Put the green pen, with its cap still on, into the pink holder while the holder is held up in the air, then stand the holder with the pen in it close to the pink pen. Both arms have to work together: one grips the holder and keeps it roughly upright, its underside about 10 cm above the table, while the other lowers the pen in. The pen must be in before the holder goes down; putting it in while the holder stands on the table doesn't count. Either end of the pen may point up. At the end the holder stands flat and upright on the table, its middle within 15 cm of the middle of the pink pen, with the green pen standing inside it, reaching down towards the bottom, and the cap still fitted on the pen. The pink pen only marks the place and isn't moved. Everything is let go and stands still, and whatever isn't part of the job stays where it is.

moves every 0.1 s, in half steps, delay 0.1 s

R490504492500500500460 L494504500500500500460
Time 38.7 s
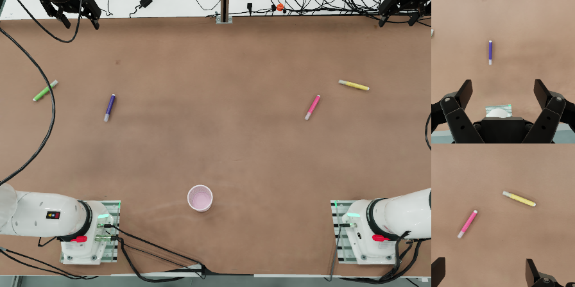C571 R639660399500600490600500500088e641591287 L399658403500600495600500491089e382591289

R482508484500500500460 L490508500500502500460
R460516466500500500460 L478516500500504500460
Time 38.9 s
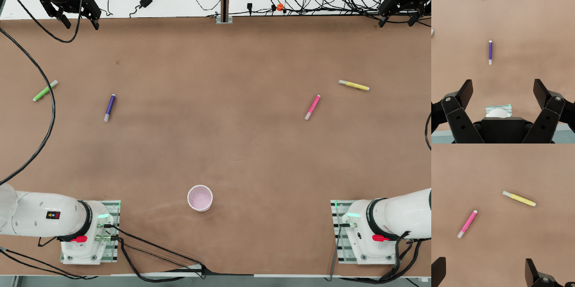C571 R639660399500599490600500500069e641591287 L399658403500600495600500491071e382591289

R442522450502502502470 L468524500500506500474
R442518446504502502487 L466524500502506500490
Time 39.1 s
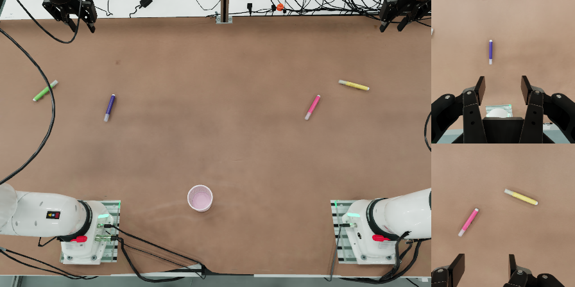C571 R637662398500599489600500501050e641591287 L398659403500600494600500491052e382591289

R436516434506504502493 L458528500502508500500
R436514428506504502500 L454530498502510500500
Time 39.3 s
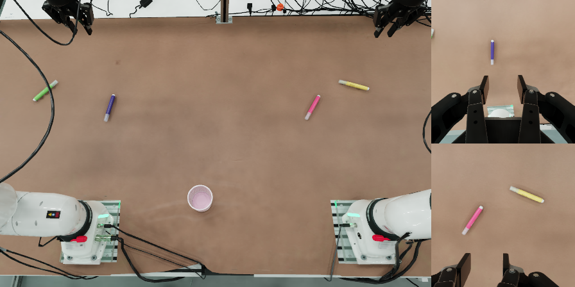C571 R631665395500599489600501501039e640590283 L395662403500600494599500490045e381591289

R434516424506504502500 L450532496504512500500
R430520422506504502500 L446534494504512500500
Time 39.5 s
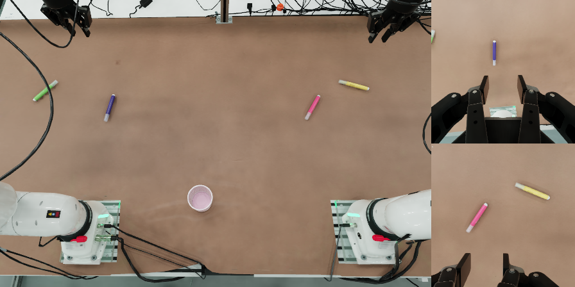C571 R627666391499599489600501501040e640589280 L392664404500600494599499488045e381591289

R430522422506504504500 L442536492504512500500
R430524424506504504500 L442534490504512500500
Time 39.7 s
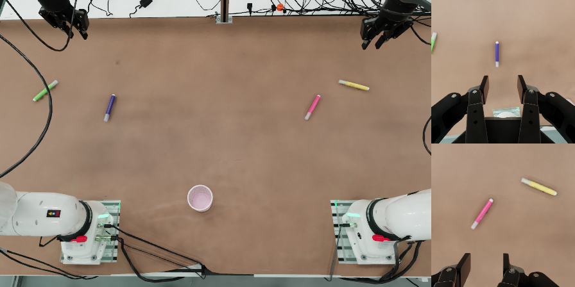C571 R621668385500599490600500501040e640588275 L388668404500600494599499486045e380591289

R430524424506504504500 L442532488504512500500
R428522422504504506500 L442532486504512502500
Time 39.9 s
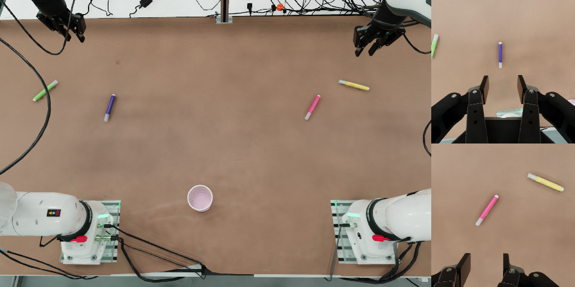C571 R617670382500600490600500501040e641588272 L384670404500600494599499484045e380591289

R428522424504506506500 L444530486504512502500
R426520424504506506500 L444530486504512502500
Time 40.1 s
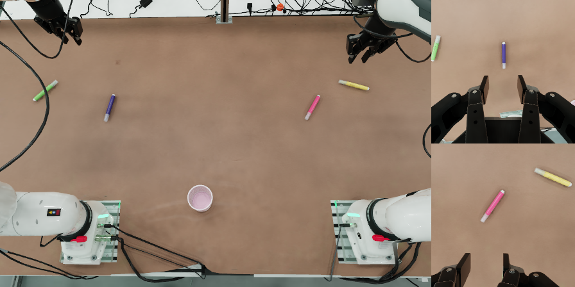C571 R611673376499600491600501501040e641587268 L380674404501600495598498481045e379591289

R426522424506506506500 L442530486504512502500
R428520426506504506500 L442528486504512502500
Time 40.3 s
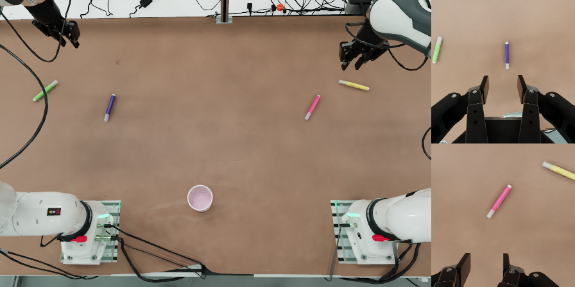C571 R607674373499600491600501501040e641587266 L377677404501600495598498480045e378591289

R428522426506504506500 L442530486504512502500
R430520424504506506500 L440530486504514502500
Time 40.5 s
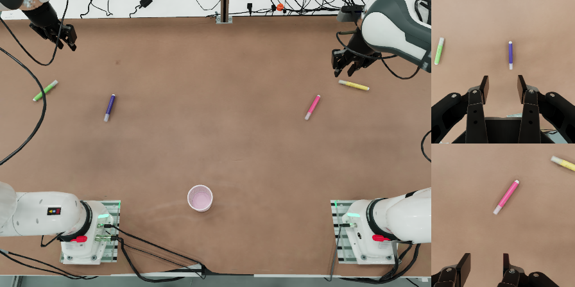C571 R601677368499600491600501501040e641587263 L373680404501600495597498478045e378591289

R432520426504506506500 L442530488504514502500
R430520426504506506500 L442532490504514502500
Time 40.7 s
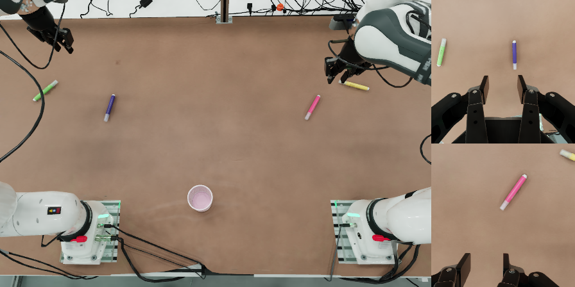C571 R596679363498600492600502501040e641587260 L369682403501600495597498475045e377591289

R430520428506506506500 L442534490502512502500
R432520428506506506500 L444534492502512504500
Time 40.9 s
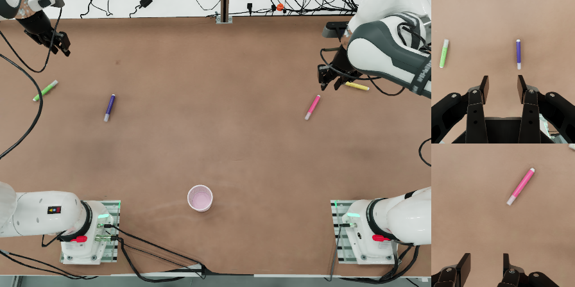C571 R591681359498600492600502501040e642587258 L365685403501600496596498473045e376591289

R432520428506506506500 L442536494502512504500
R432520426504504506500 L440538498502514504500
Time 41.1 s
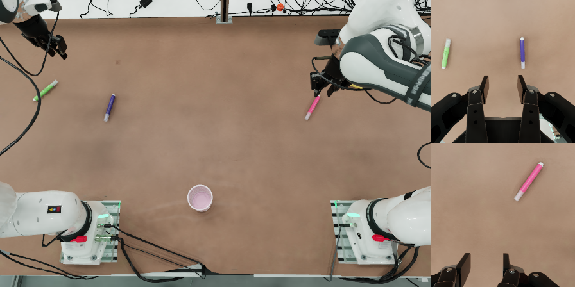C571 R585683354497600493600503500040e642587256 L361688402501600496596498471045e376591289

R434520428504504506500 L440540500502514504500
R432520430504506506500 L438542500502514504500
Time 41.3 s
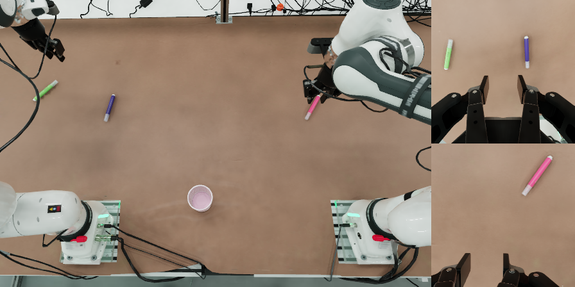C571 R580686349497600493600503501040e642587255 L357690402501600497595498468045e375591289

R432520430504506506500 L438542500502512504500
R434518432504506506500 L440540500502512504500
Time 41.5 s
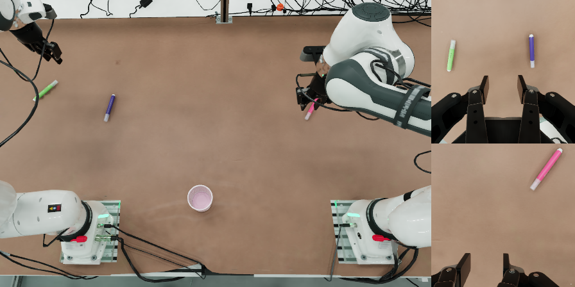C571 R575688345496600493600504501040e642587254 L353694402501600497594498466045e374591291

R434518430504506506500 L440540498502512502500
R434518430504506506500 L440540498502514502500
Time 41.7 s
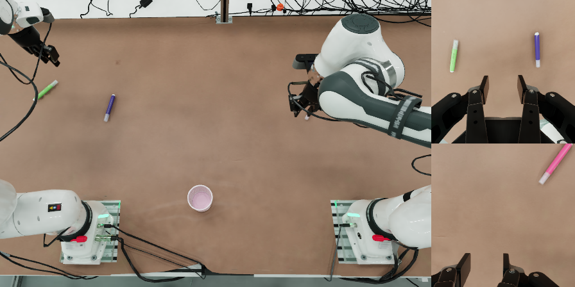C571 R568691339496600494600504500040e641588253 L348698402501600497593498464045e373592292

R436518432504506506500 L440538498502514502500
R436520432504506504500 L442540500502512502500
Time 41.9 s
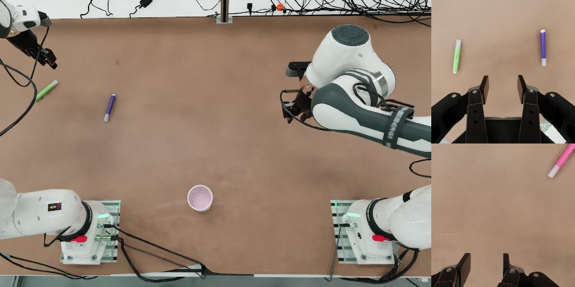C571 R563693334495600494600505500040e641588252 L343701401500600498592499461045e372592293

R434520432504506504500 L442540500502512502500
R434520434504506506500 L446540502502512502500
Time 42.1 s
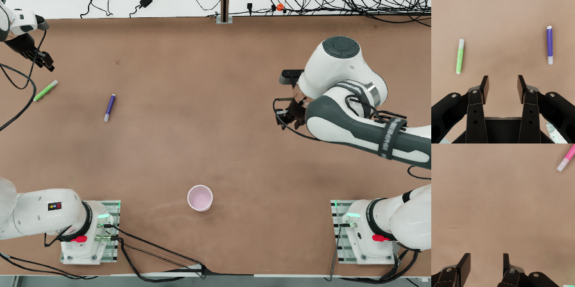C571 R558695329495600495600505500040e640588252 L339703401500600498591499459045e371593295

R430524434502504506500 L444540500500512502500
R430526436502504506500 L444540500500512500500
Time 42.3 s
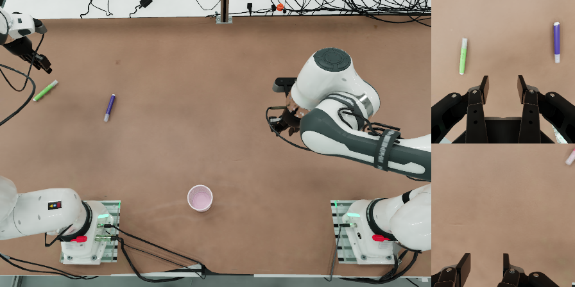C571 R554696326495600496600505500040e640588251 L336706401500600498591499458045e371594296

R430528438500504504500 L444540502502512500500
R426530438500506504500 L444540504502512500500
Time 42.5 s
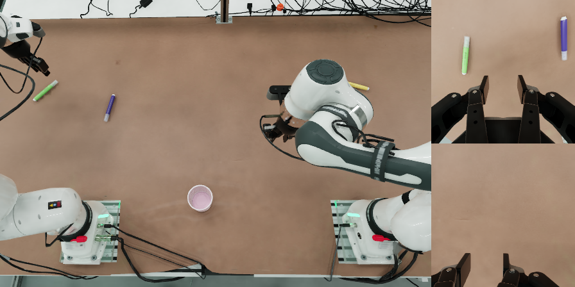C571 R550697321494600498600506500040e640588251 L332709400500600498589499455045e369595298

R422532438498506504500 L444540504502512500500
R422532438498506504500 L448538506502512498500
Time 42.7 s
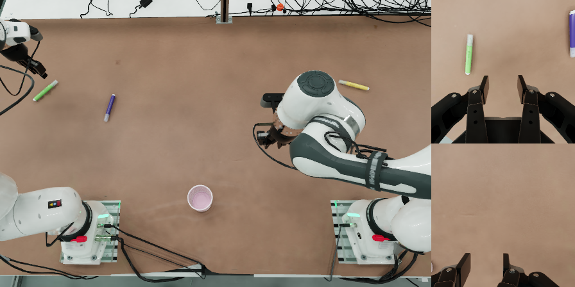C571 R545700317494600499600506500040e638588251 L328712400499600498588500453045e368596299

R420532438496504506500 L448538508502512498500
R418528438496504506500 L446538510504512498500
